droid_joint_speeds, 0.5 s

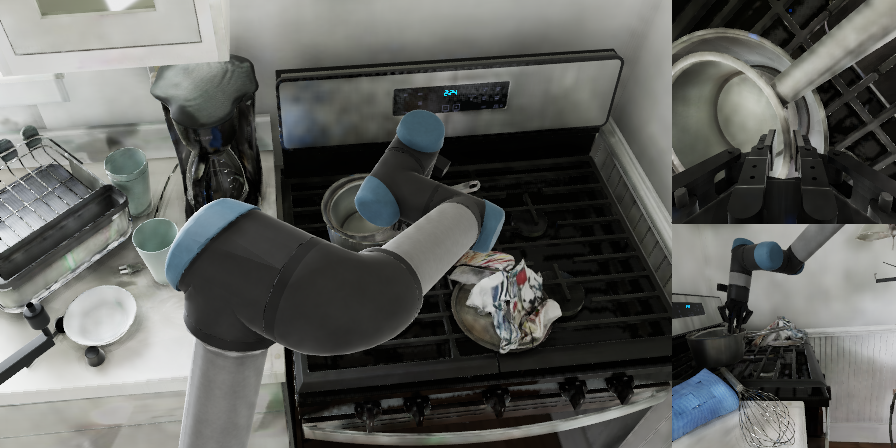R joints -200 -66 94 -126 -80 5, 670 -51 134, 17 12 -98, -39 -90 -18, 16. Camera -186 -107 1103, 64 13 -76, 20 -98 0

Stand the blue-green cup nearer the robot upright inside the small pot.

[0.07, -0.22, -0.03, 0.24, -0.04, -0.10, 0.80]
